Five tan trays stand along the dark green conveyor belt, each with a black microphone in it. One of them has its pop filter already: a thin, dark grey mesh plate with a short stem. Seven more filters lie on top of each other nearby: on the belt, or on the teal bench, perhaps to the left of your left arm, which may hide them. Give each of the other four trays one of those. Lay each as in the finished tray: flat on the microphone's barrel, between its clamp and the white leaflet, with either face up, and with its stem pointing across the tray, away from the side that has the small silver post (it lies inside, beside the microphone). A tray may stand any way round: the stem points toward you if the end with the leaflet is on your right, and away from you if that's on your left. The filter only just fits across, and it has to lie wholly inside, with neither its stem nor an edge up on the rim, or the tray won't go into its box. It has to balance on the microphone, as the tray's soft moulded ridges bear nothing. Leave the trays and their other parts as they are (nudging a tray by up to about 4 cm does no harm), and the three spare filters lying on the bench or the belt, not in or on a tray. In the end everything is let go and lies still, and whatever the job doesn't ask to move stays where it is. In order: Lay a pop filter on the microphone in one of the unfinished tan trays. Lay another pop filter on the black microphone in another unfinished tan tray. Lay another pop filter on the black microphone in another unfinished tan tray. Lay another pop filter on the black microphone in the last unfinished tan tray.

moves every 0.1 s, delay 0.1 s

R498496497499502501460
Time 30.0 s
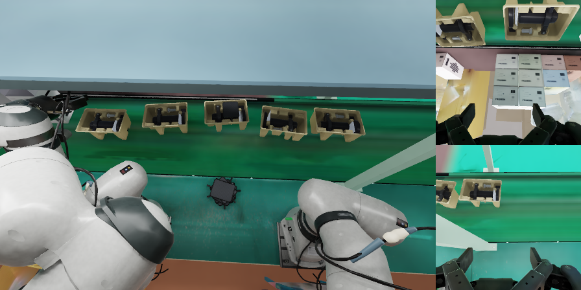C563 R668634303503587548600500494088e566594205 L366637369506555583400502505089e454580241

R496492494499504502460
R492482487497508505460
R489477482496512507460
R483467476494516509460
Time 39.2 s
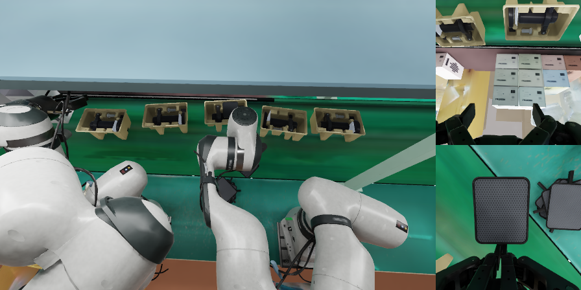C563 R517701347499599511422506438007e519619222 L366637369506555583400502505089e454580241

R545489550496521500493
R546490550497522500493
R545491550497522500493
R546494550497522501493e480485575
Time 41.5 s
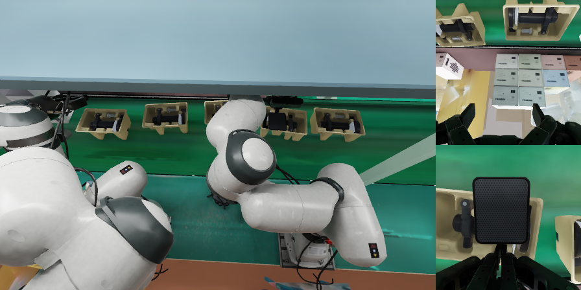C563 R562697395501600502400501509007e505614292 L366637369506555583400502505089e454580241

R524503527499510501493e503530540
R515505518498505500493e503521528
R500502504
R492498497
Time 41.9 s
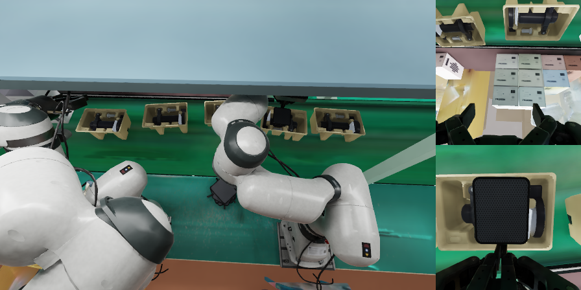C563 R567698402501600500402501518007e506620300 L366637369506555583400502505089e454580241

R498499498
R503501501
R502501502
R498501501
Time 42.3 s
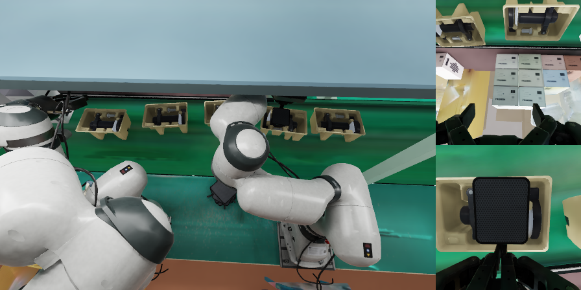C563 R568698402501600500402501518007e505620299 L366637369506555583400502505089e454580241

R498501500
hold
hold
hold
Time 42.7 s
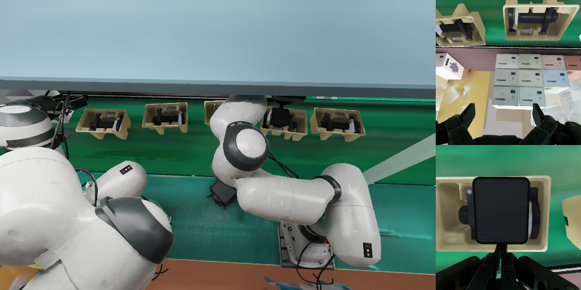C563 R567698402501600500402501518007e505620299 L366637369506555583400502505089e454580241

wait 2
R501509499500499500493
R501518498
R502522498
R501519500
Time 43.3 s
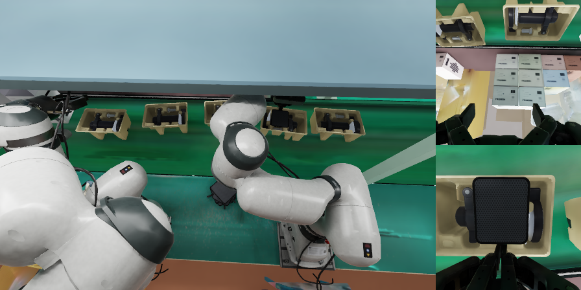C563 R568704401501600500402501518007e505621300 L366637369506555583400502505089e454580241

R500513501
R501511500
R501507500
R500505500
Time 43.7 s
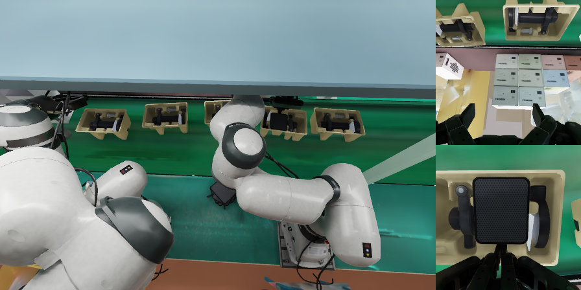C563 R568709401501600500402501518007e505623300 L366637369506555583400502505089e454580241

R500502500500499500514
R500501500500499500513
R500500500500500500513
R500500500500500500505
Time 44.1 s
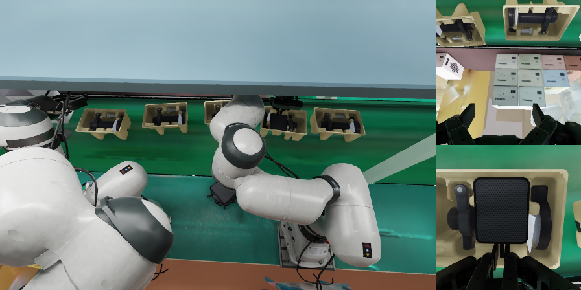C563 R568709401501600500401501517020e505624300 L366637369506555583400502505089e454580241

hold
hold
R500493500
R500486500
R497475497500498500500
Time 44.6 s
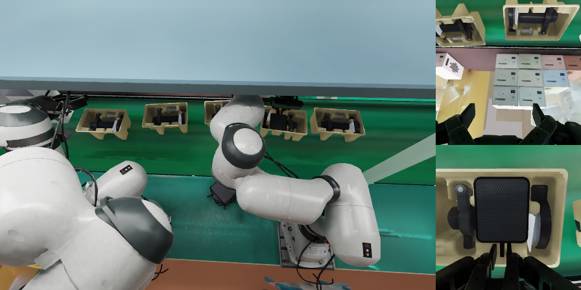C563 R568706402501600501401501516020e505622299 L366637369506555583400502505089e454580241

R493470494500496501500
R484479487499488501500
R477491480499482500500
R470501473499475499500
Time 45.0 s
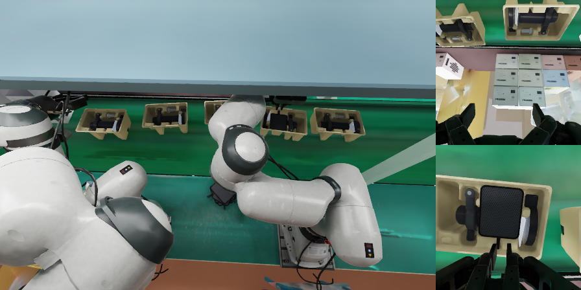C563 R562699398499600500400499501020e504619292 L366637369506555583400502505089e454580241

R465500468500470499500
R463499460500465500500
R462499456500461500500
R463500453500459500500
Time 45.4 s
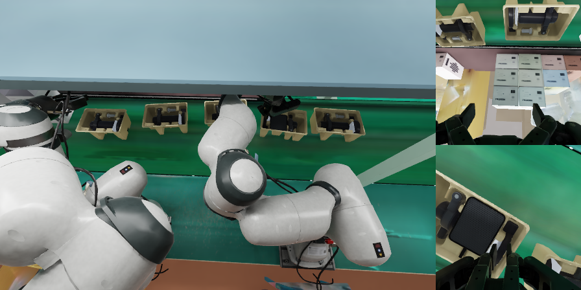C563 R547699383500600499413500450020e501617273 L366637369506555583400502505089e454580241

R465500453500459500500
R469502454500459500500
R472504454500459499500
R475505455500459499500
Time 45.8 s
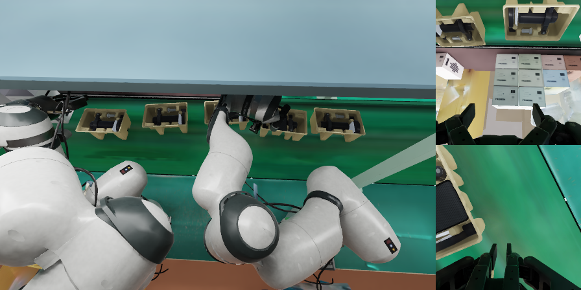C563 R533700364501600500459500409020e505615249 L366637369506555583400502505089e454580241

R477505454500459499500
R480505456500459500500
R481506456500459500500
R482506458500459500500
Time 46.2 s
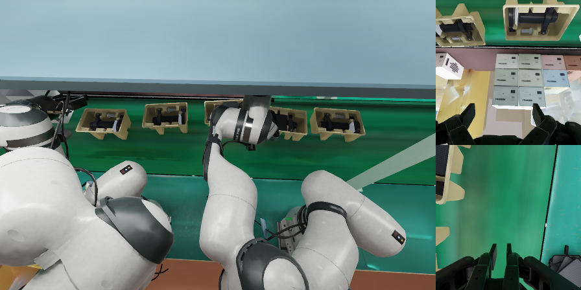C563 R522703344502600501528500404020e517614226 L366637369506555583400502505089e454580241

R484506458500459500500
R486506460500459500500
R487506461500459500500
R488506462500459500500
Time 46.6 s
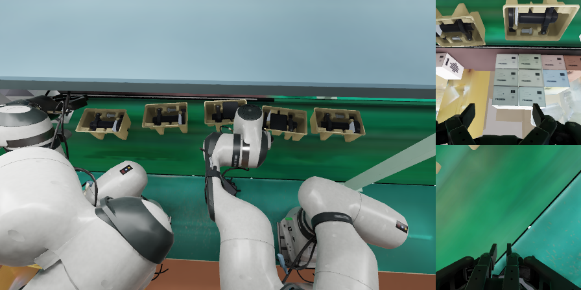C563 R516705330502600502574500433020e530613212 L366637369506555583400502505089e454580241

R489506462500459500500
R491507463501459501500e543502473
R492508464501459501500e544503476
R494508465501459500500
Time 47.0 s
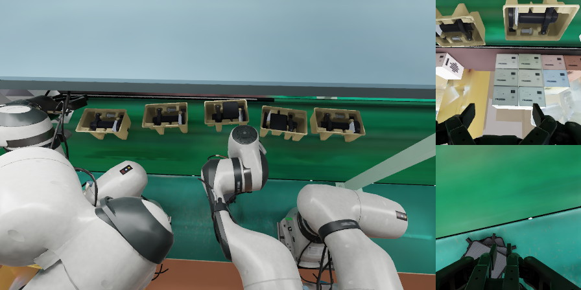C563 R511708314500600503599500489020e547613201 L366637369506555583400502505089e454580241

R494507465501459500500
R495506468500462500500
R498506470500464500500
R499505476500471500500
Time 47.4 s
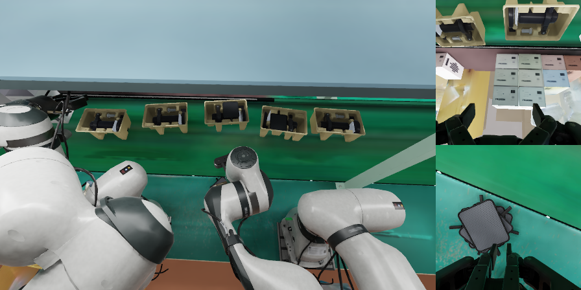C563 R509710300499600504589499545020e564613195 L366637369506555583400502505089e454580241

R499505480500477501500
R500504487500484500500
R500503492500489500500
R500501497500495500500
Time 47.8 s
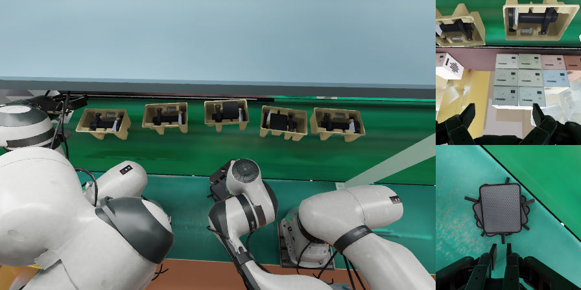C563 R508711294497600504574500567020e572612194 L366637369506555583400502505089e454580241

hold
hold
hold
hold
hold
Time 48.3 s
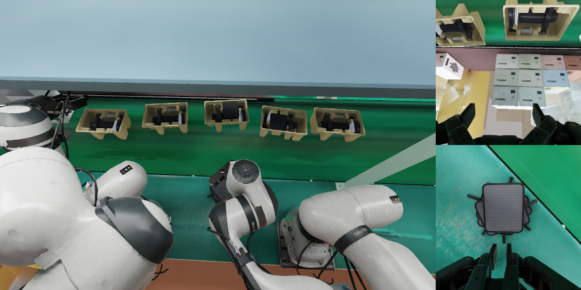C563 R508711294497600503574500568020e573612194 L366637369506555583400502505089e454580241

hold
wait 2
R500509500501500500500
R500518501503500500495
R499522501505499499500
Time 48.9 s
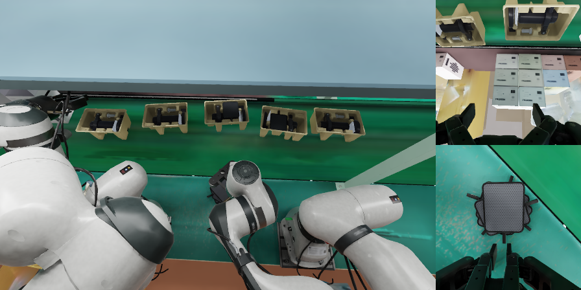C563 R508715294497600505574499568019e573613194 L366637369506555583400502505089e454580241

R498518501505499499500
R497511500
R499507501
R500508502
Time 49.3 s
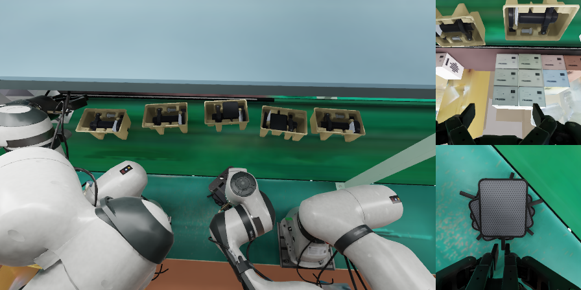C563 R508720294498600509573495568015e572615193 L366637369506555583400502505089e454580241

R499512503
R498512502
R498509502
R499505501
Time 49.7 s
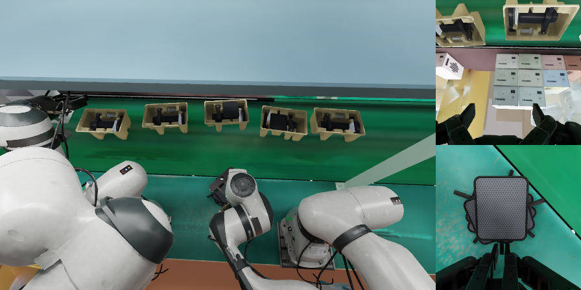C563 R508724295498600509573495568015e570616193 L366637369506555583400502505089e454580241

R500503501
R499502500
hold
hold
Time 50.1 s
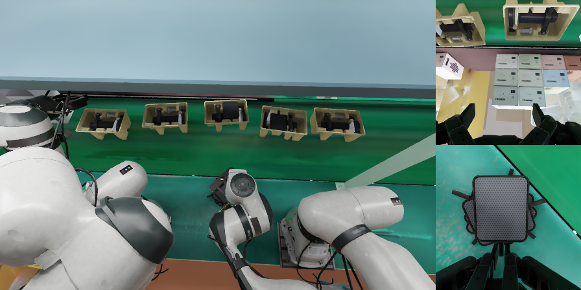C563 R508725295498600510573495568015e569616193 L366637369506555583400502505089e454580241

hold
hold
R499500501500500500485
R499501501500500500485
R500500500500500500487
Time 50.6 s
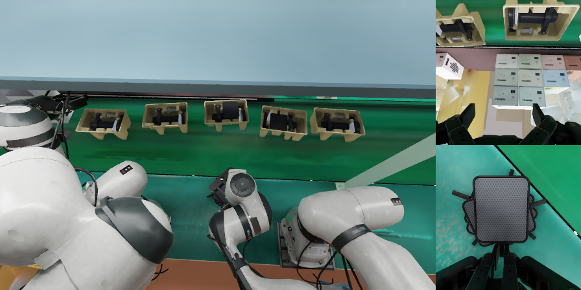C563 R508725295498600509573495568007e569616193 L366637369506555583400502505089e454580241

R500500500500500500493
R500493500500500500493
R500487500500500500493
R501474503
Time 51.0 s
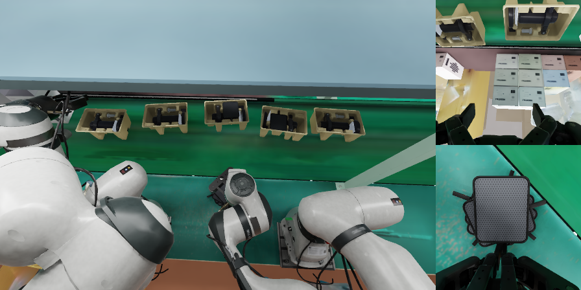C563 R507723295497599510573495568007e570616193 L366637369506555583400502505089e454580241

R503466505500502500493
R506469520500505500493
R508478532499506499493
R514483551498509499493
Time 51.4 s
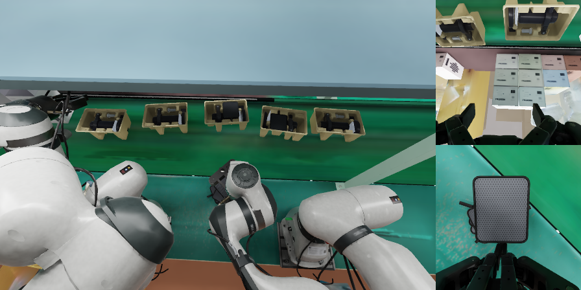C563 R510712302498599511577495564007e565613196 L366637369506555583400502505089e454580241

R516481560497510500493
R524480562498510500493
R528481558498510499493
R533481554498510499493
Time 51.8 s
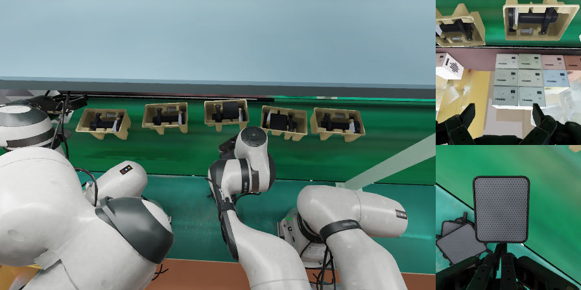C563 R519704327499600509586496551007e540610207 L366637369506555583400502505089e454580241

R537481553498509500493
R541486550498509500493
R541492545498509500493
R535496535498507500493
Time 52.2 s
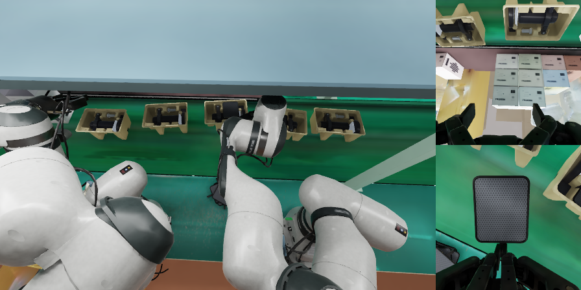C563 R536699348500600506592497538007e521605227 L366637369506555583400502505089e454580241

R531497527499505500493e478495541
R521498516499503499493e487499526
R514499510499502499493
R505500503
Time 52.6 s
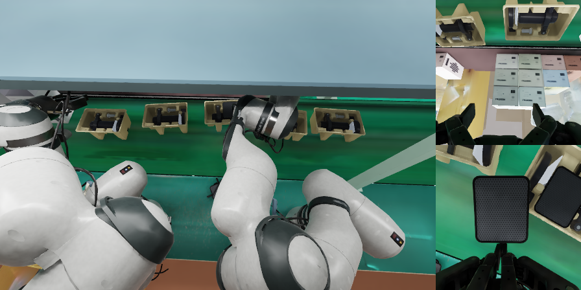C563 R546698357501600505594498533007e513602241 L366637369506555583400502505089e454580241

R502499500
hold
hold
hold
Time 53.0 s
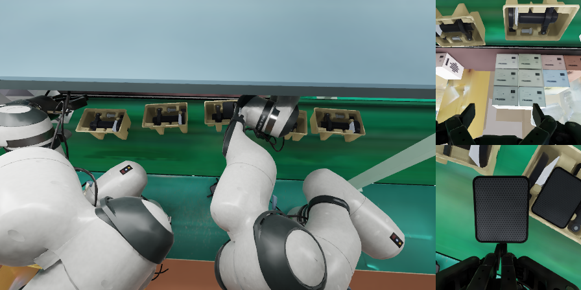C563 R546698357500600505594498533007e513602242 L366637369506555583400502505089e454580241

hold
hold
hold
hold
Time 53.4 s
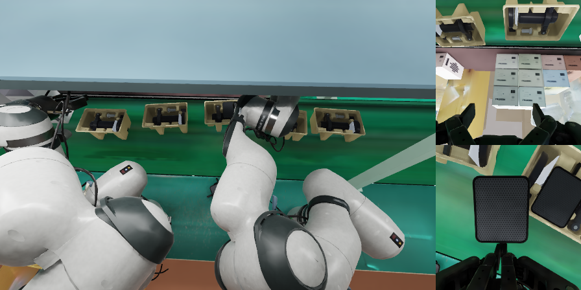C563 R546698357501600504594498533007e513602242 L366637369506555583400502505089e454580241

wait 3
R502500502e498501502
R507499507501502500493e495503508
R514498513501503500493e490506518
R521497520500504501493e485508529
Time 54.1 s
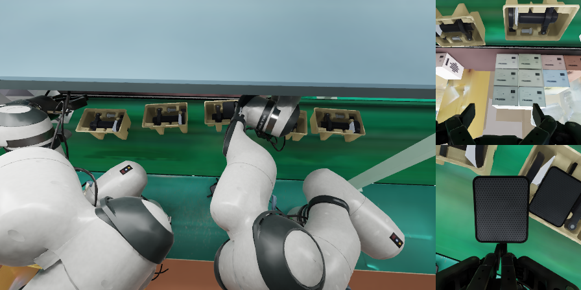C563 R549697359501600506595497530007e511603246 L366637369506555583400502505089e454580241

R528497525500505501493e482510540
R536497528500506500493e481513549
R543497528500506500493e484515554
R548497527500507500493e487517559
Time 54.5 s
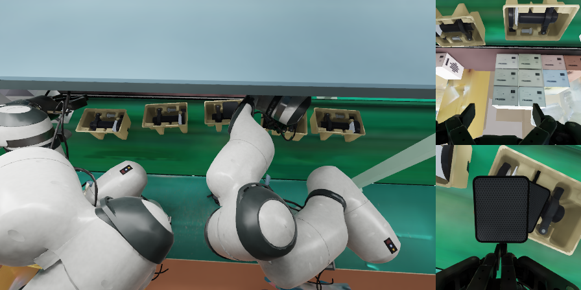C563 R564695369502600505598497521007e505608263 L366637369506555583400502505089e454580241

R556498527500507501493e492517566
R561500524499507501493e498518571
R565501520499507500493e505519572
R567501514499507500493e512519570
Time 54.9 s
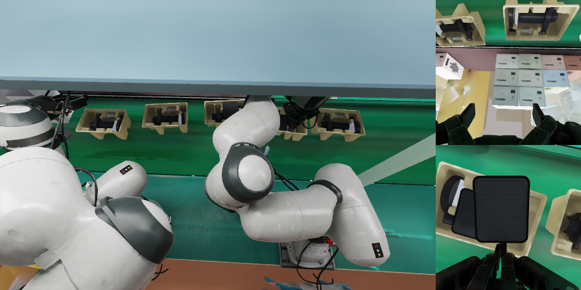C563 R589694378502600505599497510007e505614289 L366637369506555583400502505089e454580241

R568503508499507500493e519519566
R567504503499507501493e525518564
R566505499498507501493e530517561
R561506494498506502493e532516554
